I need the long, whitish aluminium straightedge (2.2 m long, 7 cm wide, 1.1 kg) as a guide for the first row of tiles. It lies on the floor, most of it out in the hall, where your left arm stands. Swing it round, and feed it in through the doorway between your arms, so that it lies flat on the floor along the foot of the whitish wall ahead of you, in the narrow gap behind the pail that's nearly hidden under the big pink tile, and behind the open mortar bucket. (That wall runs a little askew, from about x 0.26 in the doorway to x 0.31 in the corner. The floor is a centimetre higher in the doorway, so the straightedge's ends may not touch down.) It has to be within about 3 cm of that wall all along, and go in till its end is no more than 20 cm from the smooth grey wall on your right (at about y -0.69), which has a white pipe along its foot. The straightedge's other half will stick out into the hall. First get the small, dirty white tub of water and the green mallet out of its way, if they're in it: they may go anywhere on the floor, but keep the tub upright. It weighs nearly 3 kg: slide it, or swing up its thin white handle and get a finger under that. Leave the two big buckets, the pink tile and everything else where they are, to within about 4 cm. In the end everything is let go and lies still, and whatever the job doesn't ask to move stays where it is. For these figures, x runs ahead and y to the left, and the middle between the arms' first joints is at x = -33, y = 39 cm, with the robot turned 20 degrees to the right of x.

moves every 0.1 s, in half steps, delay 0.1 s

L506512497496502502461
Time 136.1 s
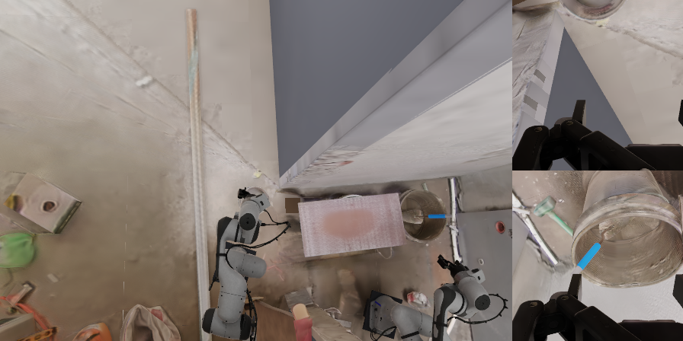C577 R806942225517586548405502531089e743903087 L553943308517587546405502532089e520903161

L512526495494502503461
L529562487483506509463
L548594480473510514474
L567630474462512519484
L581652471456514520494
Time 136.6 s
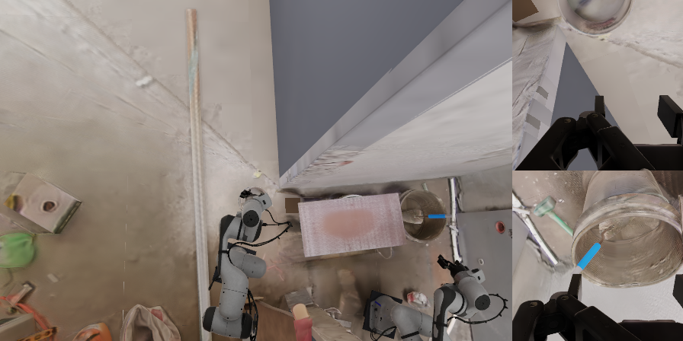C577 R806942225517586548405502531089e743903087 L557954306514592537407499536050e521897167

L587666468450514522500
L591670470448512521500
L593670472448512521500
L594670476450512522500
L590654484454510520500
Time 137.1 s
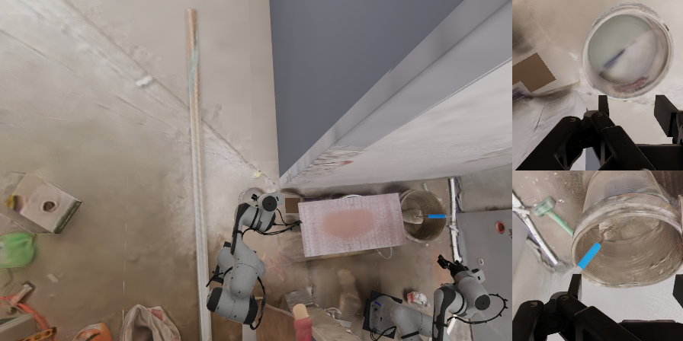C577 R806942225517586548405502531089e743903087 L570983299502600509411498545050e526884186

L585640490458510520500
L570604498467506515500
L558574505475504510500
L539540510486500505500
L527514510494498499500
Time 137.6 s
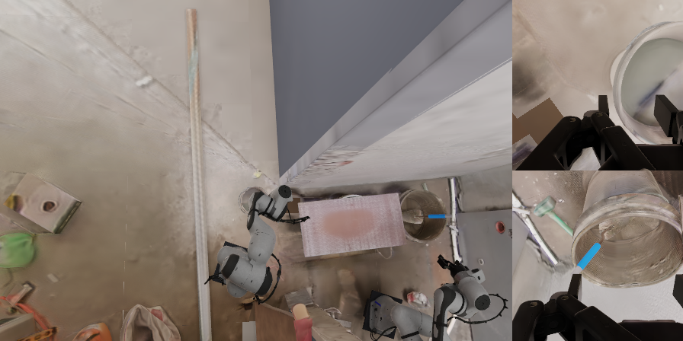C577 R806942225517586548405502531089e743903087 L581999295490599486415499552050e538875215

L519498508
L518492504
L516490501
L514492501
L512492499
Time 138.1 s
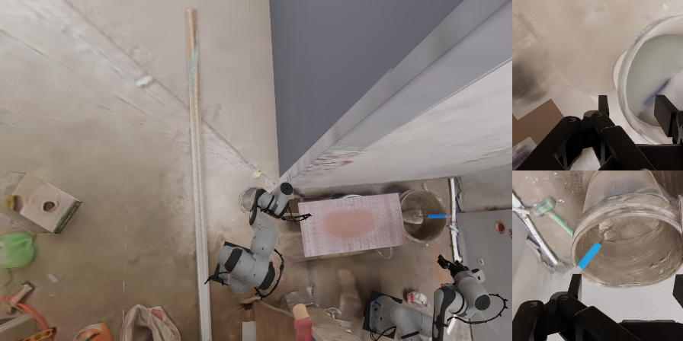C577 R806942225517586548405502531089e743903087 L583999296490598484414500552050e541875220

L508494499
L504496498
hold
hold
hold
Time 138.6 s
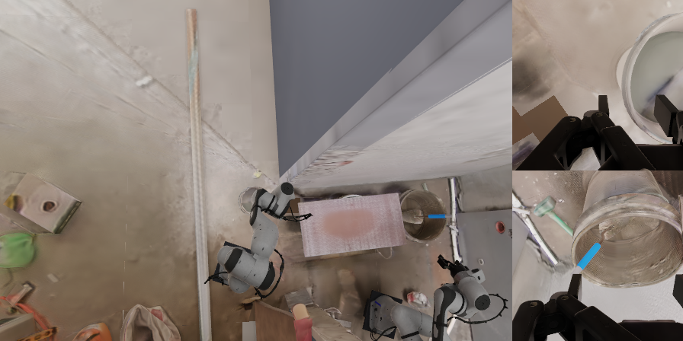C577 R806942225517586548405502531089e743903087 L584999296491598485414500551050e541875220

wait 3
L496500498
L496502496
L496502496
L494514497
L490528497
L486560497
L484588499
L482608496
L482616496
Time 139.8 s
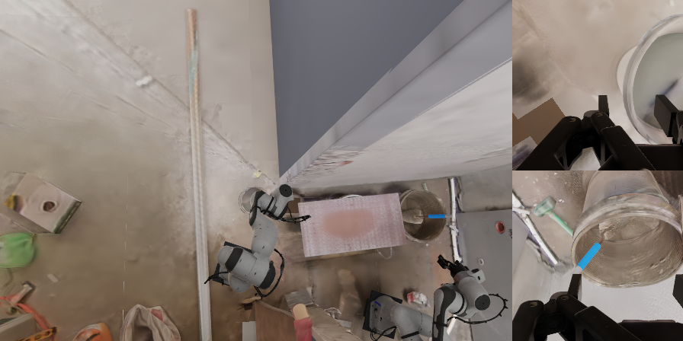C577 R806942225517586548405502531089e743903087 L583999295492599485414500551050e542875222

L484600499
L486582503
L487554509
L489532511
L489518513500500502460
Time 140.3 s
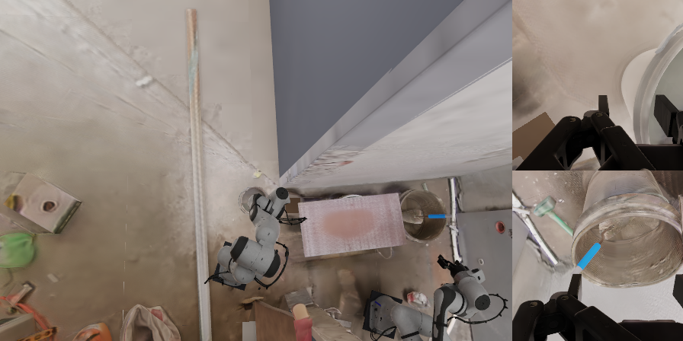C577 R806942225517586548405502531089e743903087 L582999292492598484414501551050e547876232

L489510513502500502460
L491510515502500502460
L491510513502502502463
L491510511500502502473
L497510508500502502483
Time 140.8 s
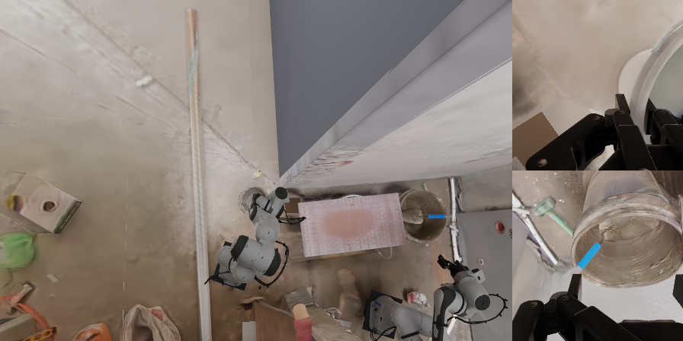C577 R806942225517586548405502531089e743903087 L580999293491598485414500550014e547877233

L504510502500502500491
L502508502500500500491
L502508502498500500491
L502508502
L502508502
L502508502
L502508502
L502508502
L502508502
L502508502
L502508502
L502508502
L502508502
L502508502
L502508502
L502508502
L502508502
L502508502
L502508502
L502508502
L508502501498500498491
L512494497496500496491
L517486493495500493491
L521478490493500489491
L529470487491502487491
L536462481489502485491
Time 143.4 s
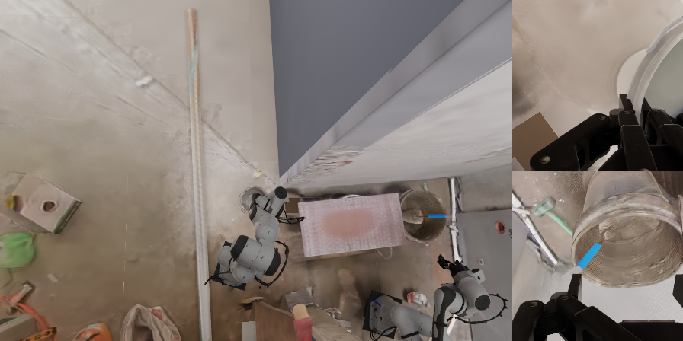C577 R806942225517586548405502531089e743903087 L580999294492598485414501551010e547877234

L543454474489504485490
L551448468489504485490
L560448457491508487490
L567448450491510489490
L569448442493514489490
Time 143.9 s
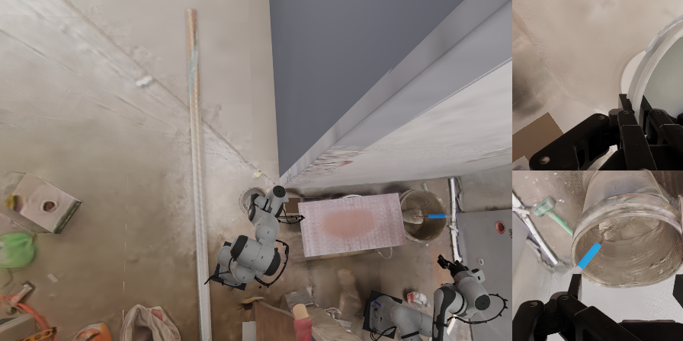C577 R806942225517586548405502531089e743903087 L582999293495598482415505553011e547877233

L570450438495518491490
L568450432495520491490
L565452427495522491491
L561454425495522491491
L559454423495524491492
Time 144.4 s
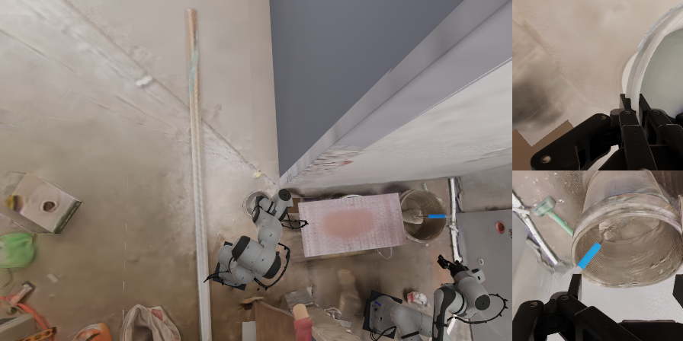C577 R806942225517586548405502531089e743903087 L587999287493598481420506560009e548876231

L557454421497526492492
L557456419497526492492
L557456419497526492492
L555458419497526492492
L551458418495528491492
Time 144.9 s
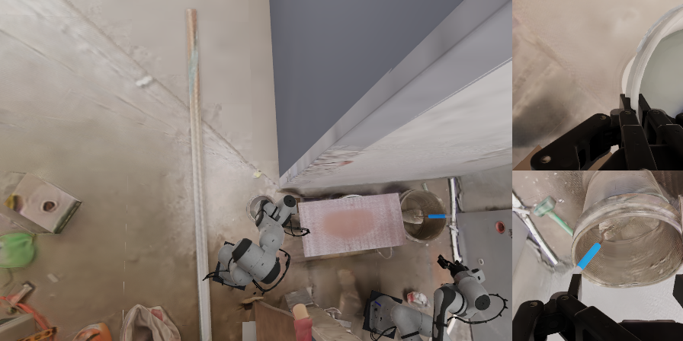C577 R806942225517586548405502531089e743903087 L592999279491598482428506569009e547876227

L550460416495528491492
L548462416495528491492
L546462414495528491492
L544462412495528491492
L542464411495528491492
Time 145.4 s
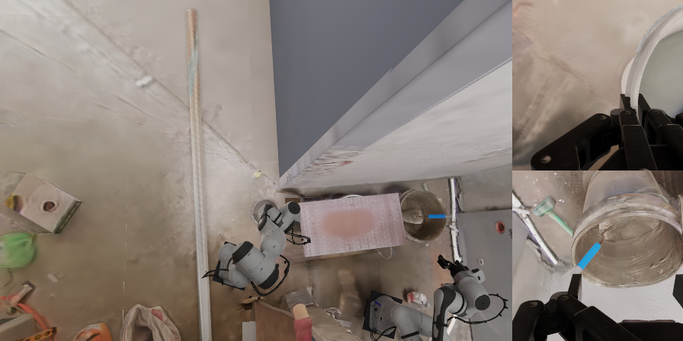C577 R806942225517586548405502531089e743903087 L595999271489598483438507578008e546875223

L538464411495528491492
L536466411495528493492
L534466411495526493492
L532466411495526493492
L530468410495526493492
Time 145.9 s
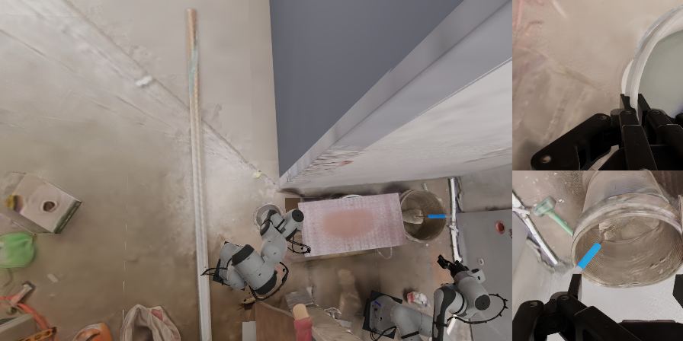C577 R806942225517586548405502531089e743903087 L598999263487598484447507585008e545875219

L526468408495526493492
L524470410495526493492
L520470409493526493493
L518470409493526493492
L518470409492526495492
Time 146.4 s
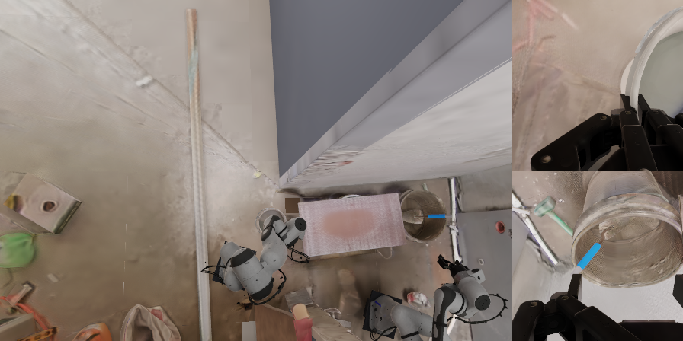C577 R806942225517586548405502531089e743903087 L599999253486598486459507591008e542875214

L516472411492524495492
L516472415492522495492
L515472421492520495492
L515472425492518495492
L513484447498514498492
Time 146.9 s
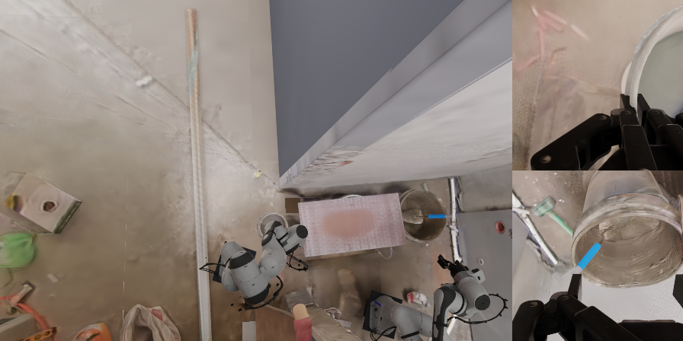C577 R806942225517586548405502531089e743903087 L600999246485598488467507594008e540875211

L509498467502510498492
L505512484508508501492
L502528500514506503492
L502528498512506503493
L500528496508506503492
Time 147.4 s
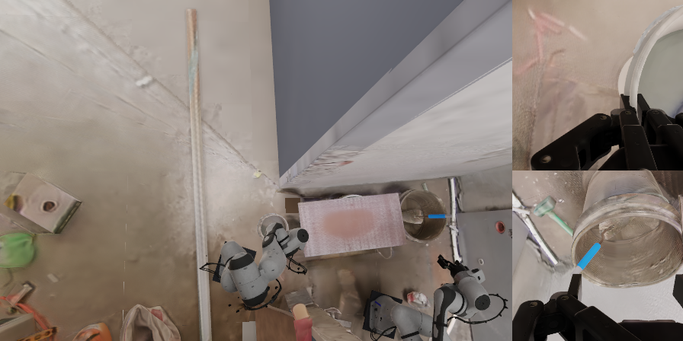C577 R806942225517586548405502531089e743903087 L600999246483598493470501595008e539875210

L499526494504506500492
L499526494
L497526494
L497526494
L497526494
L497526494
L497526494
L497526494
L497526494
L497526494
L497526494
L497526494500504500540
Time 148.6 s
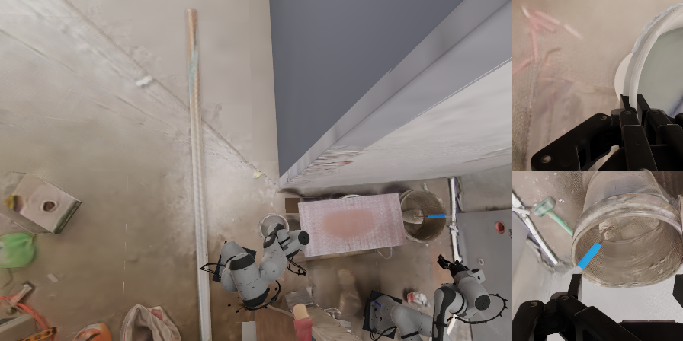C577 R806942225517586548405502531089e743903087 L600999246483598495471500596008e540875209

L497526494500504500540
L497526492500504500540
L497516494500502502533
L498506498500502502523
L498496504500500500514
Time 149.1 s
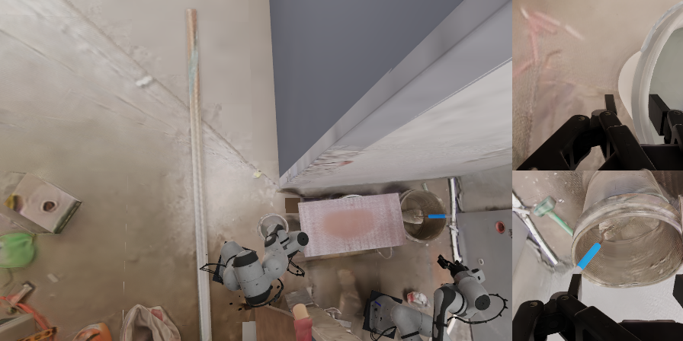C577 R806942225517586548405502531089e743903087 L600999244483598495472500596048e543875212

L501492506
L502492504
L502492504
L502492504
L502492502
L500492502
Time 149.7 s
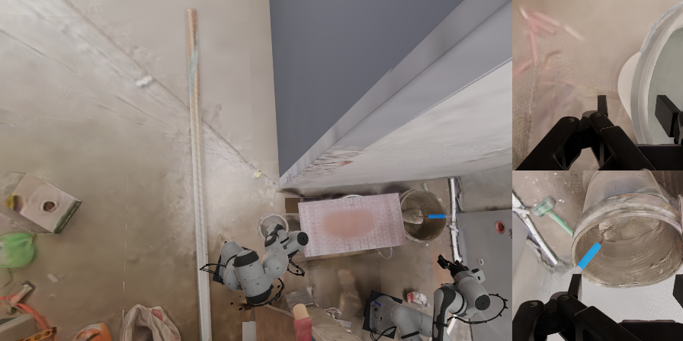C577 R806942225517586548405502531089e743903087 L600999245483598495472500596052e543875212

L498496500
L496498498
L494484497
L494470495
L498428498
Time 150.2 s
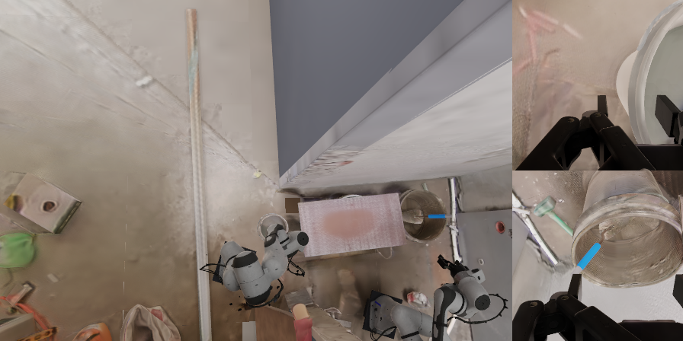C577 R806942225517586548405502531089e743903087 L600999245483598495472500596052e540876209

L502392498
L498368524500496496500
L492360545501490494500
L474390588501482492537
L458422629503474494537
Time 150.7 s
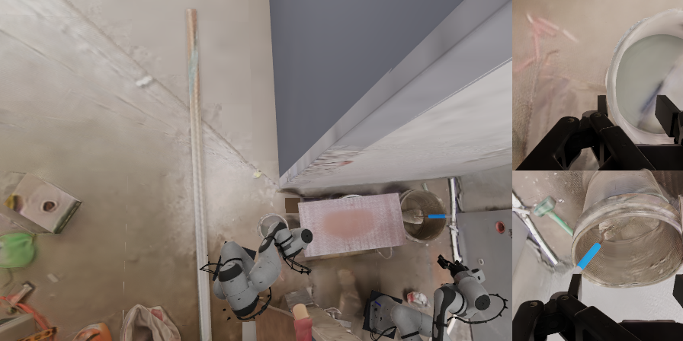C577 R806942225517586548405502531089e743903087 L599999250482598496467498594053e528878199

L432458653502466496535
L418482657500460496525
L399502646498456496516
L388516635498454496506
L380528628500452496500
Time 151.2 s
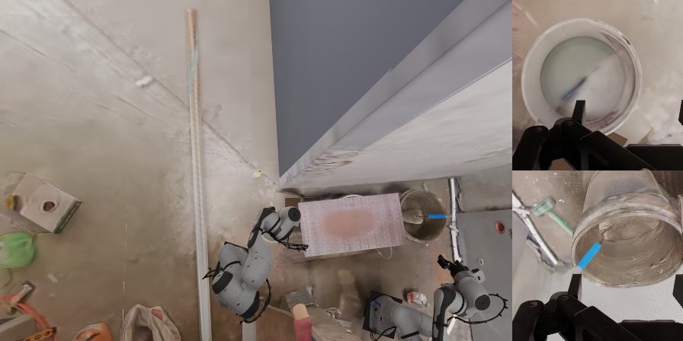C577 R806942225517586548405502531089e743903087 L584999277487599496444496583089e528879195

L376536625502452496500
L373542621502452496500
L371548621502452496500
L369558619502452496500
L365566616502454496500
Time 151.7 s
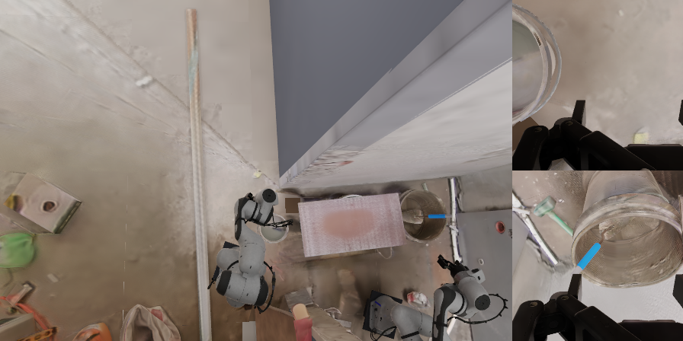C577 R806942225517586548405502531089e743903087 L558999298492600496420496560089e534877203

L361578612500456496500
L360588608500458498500
L356600602500462500500
L355608597500466500500
L353616591500468500500
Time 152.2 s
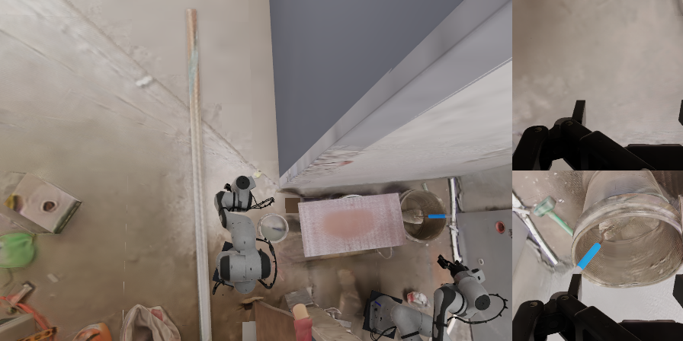C577 R806942225517586548405502531089e743903087 L532999316496600497406497534089e536876225

L354620587500468498500
L354624587500468498500
L352626585500470498500
L352628587500470500500
L350630585500470500500
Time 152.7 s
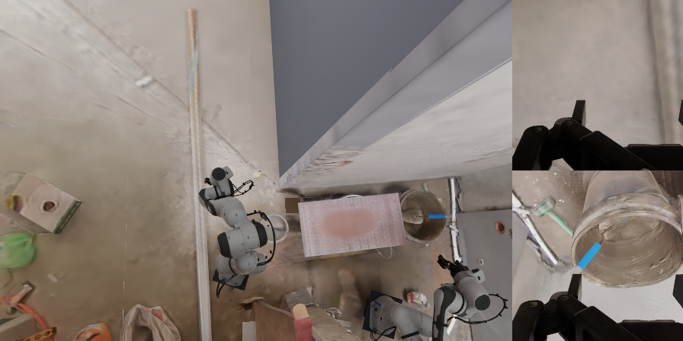C577 R806942225517586548405502531089e743903087 L503999331499600499400499510089e532884254

L360624582500472500500
L373618577500474500500
L406600562502482498500
L433582548502486498500
L465562531500492498500
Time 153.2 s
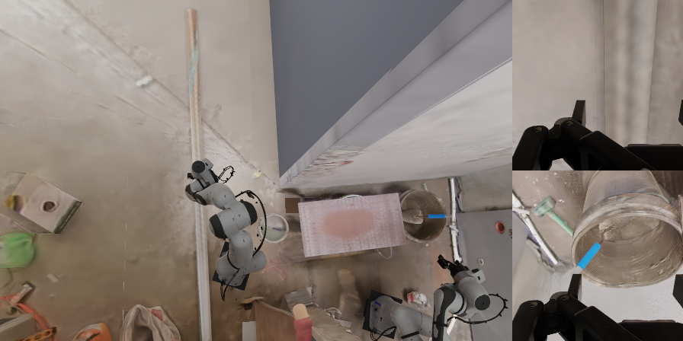C577 R806942225517586548405502531089e743903087 L481999341499600499400499494089e524896272

L486544519
L499534512
L504528504
L504528500
L504528498
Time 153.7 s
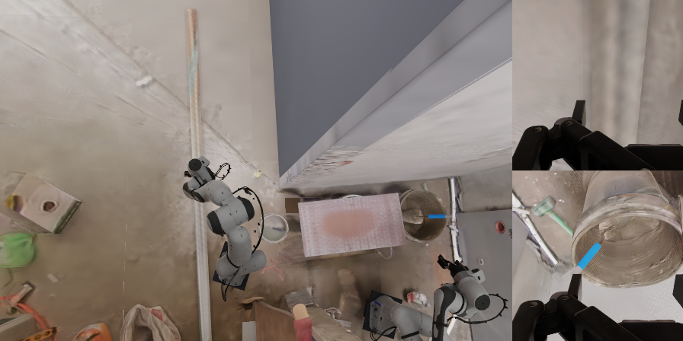C577 R806942225517586548405502531089e743903087 L478999344499600500400499492089e522900276

L502526498
L500520500
L498510502
L498502502
L498496502
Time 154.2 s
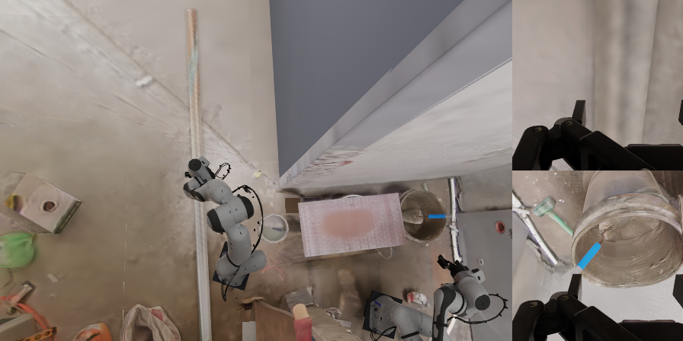C577 R806942225517586548405502531089e743903087 L478999344500600498400500491089e522902278

L498496502
L500496500
hold
hold
L502498498
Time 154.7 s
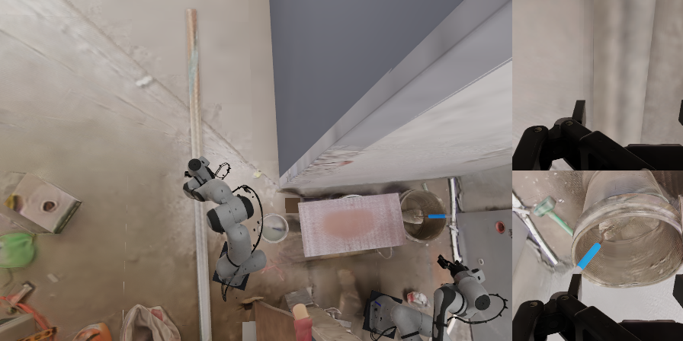C577 R806942225517586547405502531089e743902089 L478999344500600499400500491089e522903278

L502498496
L500498496
L500498496
R504500500e498496504 L502498496
R516504501494502495500e493486515 L502498496
R534508505489502489500e485472535 L502498496
R560516507482504480500e477452560 L502498496
R585520514474504474500e470432592 L502498496
R607528518467504469500e469416622 L502496496
R624538523459502468500e478404651 L502496498
R636552528453498470500e496398674 L500496498
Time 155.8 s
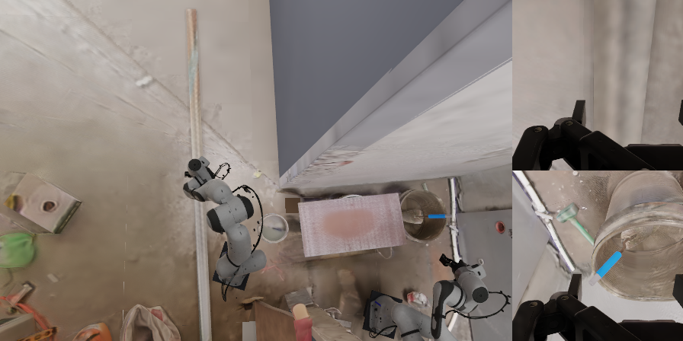C577 R816947226528589537407516532089e740895098 L478999344500600499400500491089e522903278

R646568533448492473500e521398693 L500496500
R649588537446486479500e550406705
R651608542445482485500e580418710
R647630543448476493500e612434707
R641650545452470502500e645454696
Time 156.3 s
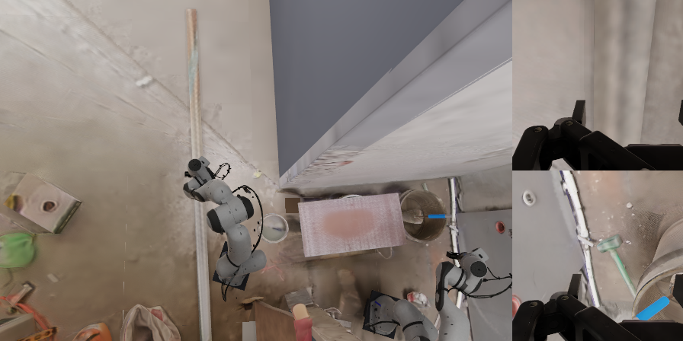C577 R840962228541591510410539518089e743881128 L478999344500600499400500491089e522902278

R630668546459466512500e673474676
R618680547468464519500e697496650
R604684551480464526500e716518620
R588682554489464529500e725540586
R575674559501464532500e724558554
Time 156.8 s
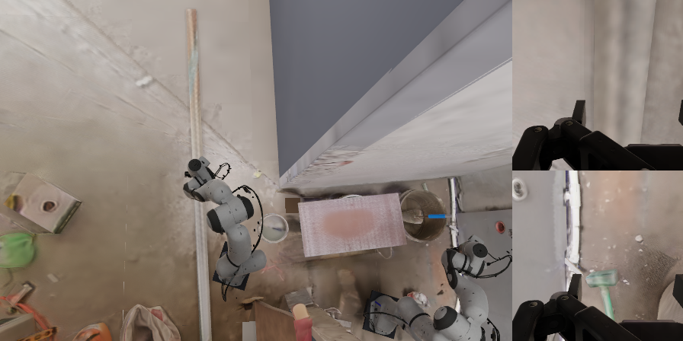C577 R859994233532595496406532491089e771877155 L478999344500600499400500491089e522902277

R567658564511464531500e721574520
R560640572523468532500e716588487
R557614577534474529500e702598460
R555586579540480526500e678602444
R553558577542484522500e651602431
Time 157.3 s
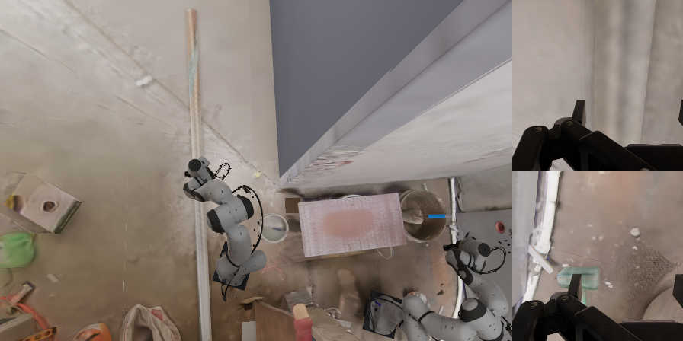C577 R869999240514599506405515474089e806888159 L478999344500600499400500491089e522902277

R554534573543488516500e625598427
R552514565539490512500e601590429
R549502555535494507500e578578437
R542494544530496505500e557564447
R531492533522496500500e537546463
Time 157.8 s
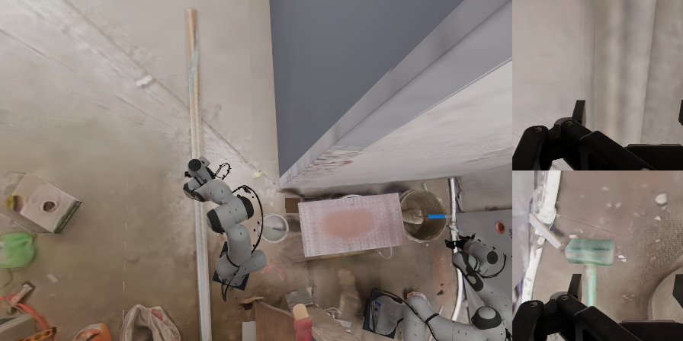C577 R877999249503596529405511472089e826902148 L478999344500600499400500491089e522902277

R520492524514496499500e522528478
R511490517508496499500
R507490515
R507488511
R507490507
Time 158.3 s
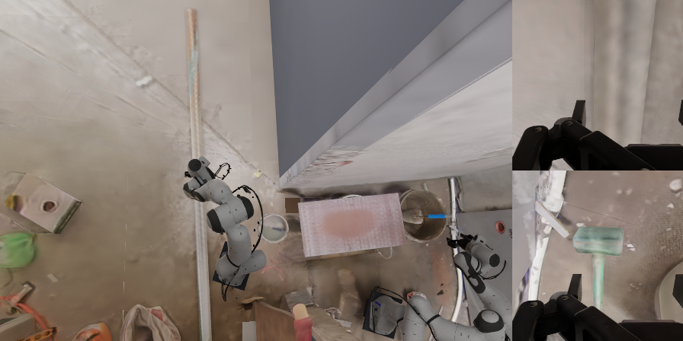C577 R879999252501593535405512472089e830908144 L478999344500600499400500491089e522902277

R506492503
R504496500
hold
hold
hold
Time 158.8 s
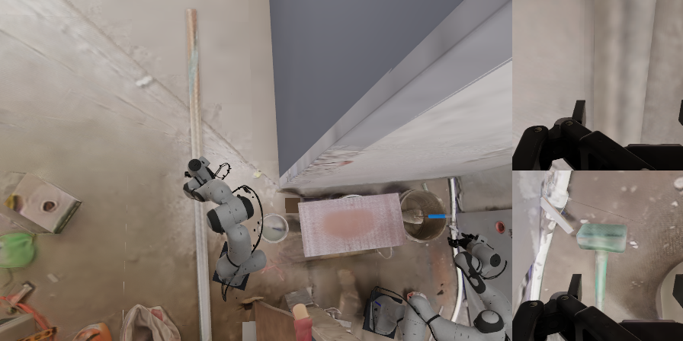C577 R880999252502593536405513472089e830908143 L478999344500600499400500491089e522902277

hold
hold
R499510510500500500475
R500518520500500500475
R502542548500500500478
R504564573498502500489
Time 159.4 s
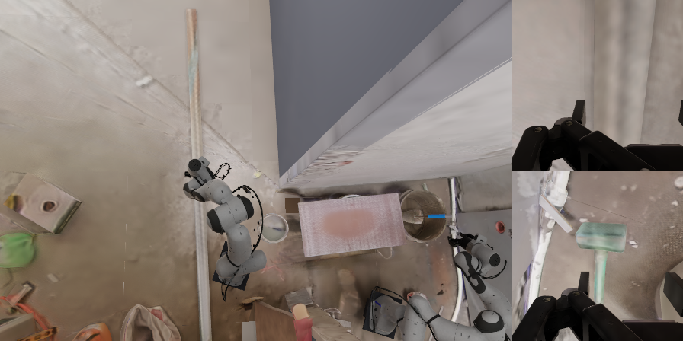C577 R880999254502593537405513470065e831910146 L478999344500600499400500491089e522902277

R505588599
R506602617
R509608623
R513610622
R519608602
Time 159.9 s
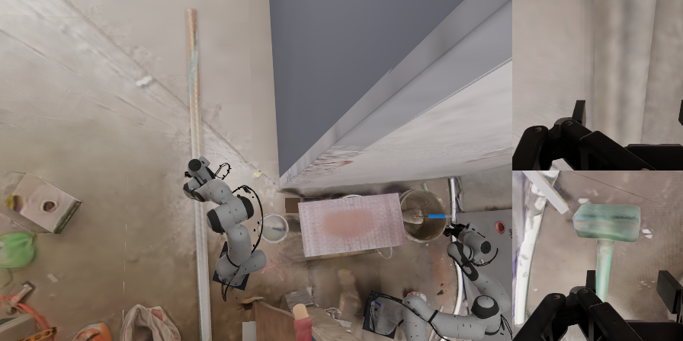C577 R878999271501593536406513469064e836921159 L478999344500600499400500491089e522902277

R523606584500506498500
R525602562500506498500
R524596550500506496500
R521580538500506496500
R519566532
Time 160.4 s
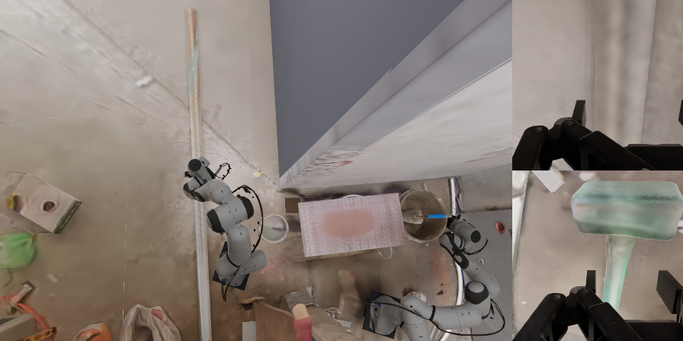C577 R879999284501593536406512470064e839938173 L478999344500600499400500491089e522902277

R516548526
R514534521
R513520515
R511512511
R507506507
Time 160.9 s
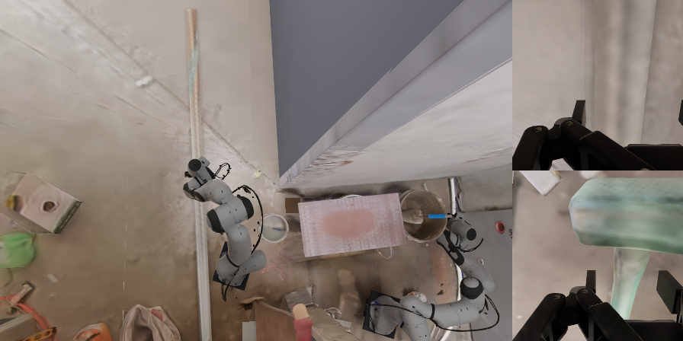C577 R880999287501593537405513471064e839946176 L478999344500600499400500491089e522902277

R506504505
R504504502498502498460
R504506502498502498460
R504504502498502498460
R502504502498502498460
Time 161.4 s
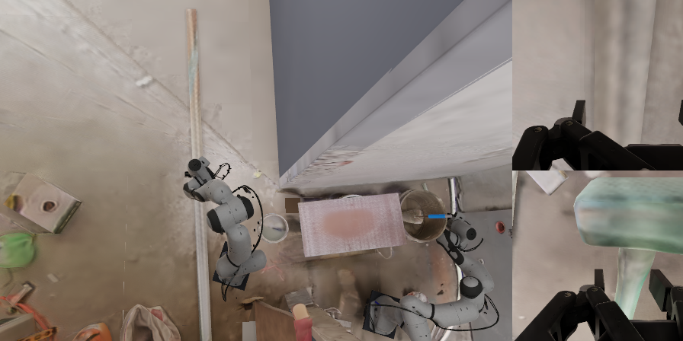C577 R881999287502593537405513471045e839946177 L478999344500600499400500491089e522902277

R500502502498502500460
R504500500500502500470
R504498498500502500470
R504498498500502500470
R502498498
R502498498
R504498498
R502498498
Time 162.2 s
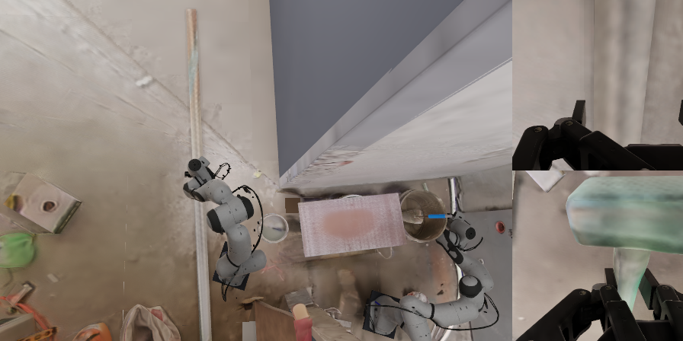C577 R880999288502593536405513471030e839946178 L478999344500600499400500492089e522902277

R502498498
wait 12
R498490496
R494484495
R487462489
R475442484
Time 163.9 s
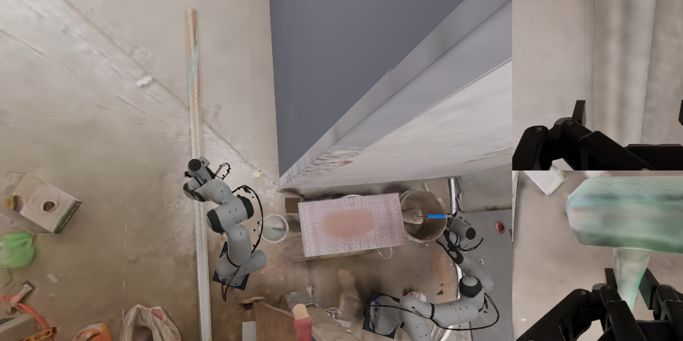C577 R881999287503593536405514473030e839945177 L478999344500600499400500492089e522902278

R470436455
R468438427
R471452397
R473466377
R471476371
